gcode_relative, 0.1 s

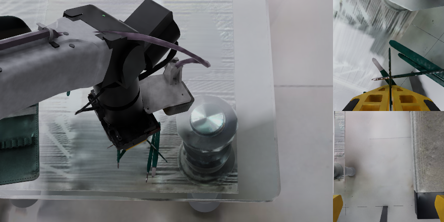R 279 -357 306, 49 0 -87, -3 -100 -1, 94. L 294 107 14, -1 1 -100, -86 -50 0, 1. Camera -5 1 696, 44 7 -89, 3 -100 -6

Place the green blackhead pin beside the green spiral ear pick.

T2 G91 G1 X0.7 Y1.8 Z19.5 A-0.3 B-0.7 C-1.2 S0.0
